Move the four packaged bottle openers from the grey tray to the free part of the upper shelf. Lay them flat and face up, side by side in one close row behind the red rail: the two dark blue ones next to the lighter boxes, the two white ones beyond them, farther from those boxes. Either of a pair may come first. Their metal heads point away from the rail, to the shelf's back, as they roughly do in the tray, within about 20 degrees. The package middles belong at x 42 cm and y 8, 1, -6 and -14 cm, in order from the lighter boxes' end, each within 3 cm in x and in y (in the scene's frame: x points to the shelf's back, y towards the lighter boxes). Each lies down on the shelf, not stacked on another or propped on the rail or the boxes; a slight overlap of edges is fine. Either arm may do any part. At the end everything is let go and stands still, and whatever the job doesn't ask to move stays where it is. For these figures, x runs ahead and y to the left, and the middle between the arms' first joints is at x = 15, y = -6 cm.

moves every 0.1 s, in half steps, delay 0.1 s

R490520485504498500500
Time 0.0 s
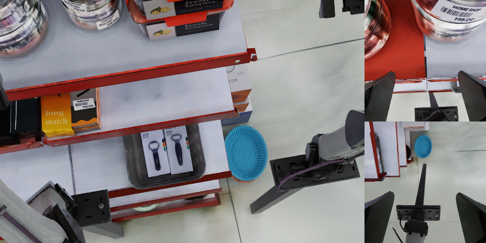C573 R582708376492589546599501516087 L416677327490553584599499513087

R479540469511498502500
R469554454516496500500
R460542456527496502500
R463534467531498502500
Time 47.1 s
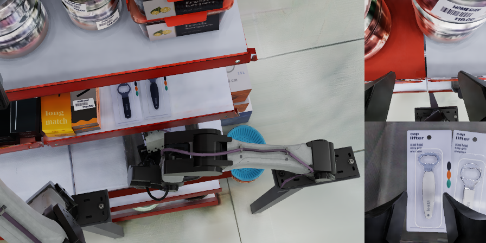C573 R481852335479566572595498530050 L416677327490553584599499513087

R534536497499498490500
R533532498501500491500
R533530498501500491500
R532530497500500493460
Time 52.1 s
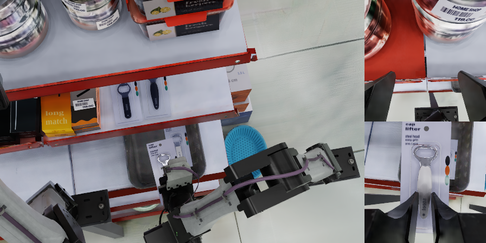C573 R493785303472552581596508528018 L416677327490553584599499513087

R563376534506508485490
R554378554505508484490
R536408574504510486490
R521438591504510486490
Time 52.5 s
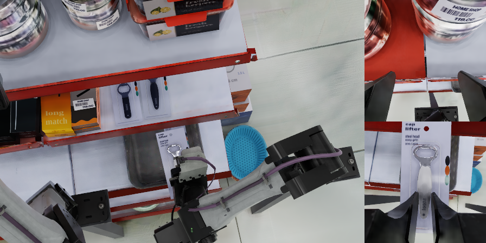C573 R499764308473552581596510525018 L416677327490553584599499513087

R514464600506508482490
R511486573506502482490
R496492567504500489490
R482496571501498494490
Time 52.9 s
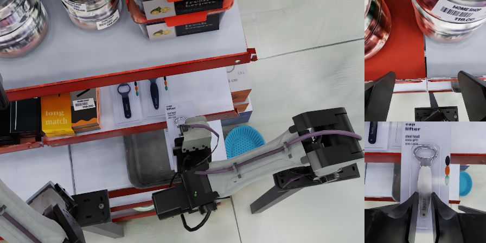C573 R502759320480552583598504520018 L416677327490553584599499513087

R478496586500502496490
R477494572
R470496568
R467502569499496502490
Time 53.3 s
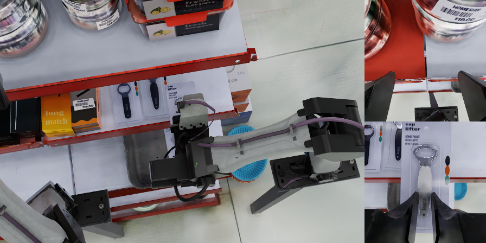C573 R502758332485552584598501517018 L416677327490553584599499513087

R465502584499498502490
R467502569
R460504565494496506490
R458508568493496505490
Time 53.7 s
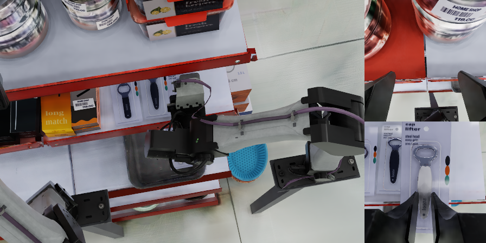C573 R501758345488550585599498516018 L416677327490553584599499513087

R457510582492498507490
R460512565492496507490
R462534554485492505490
R467558550479490504490
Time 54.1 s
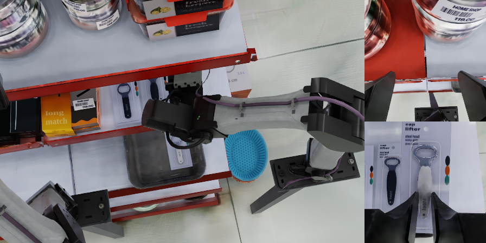C573 R500758356489552585599499513018 L416677327490553584599499513087

R470566548480492502490
R478578526481492501490
R473574498482490503490
R475570488484490504490
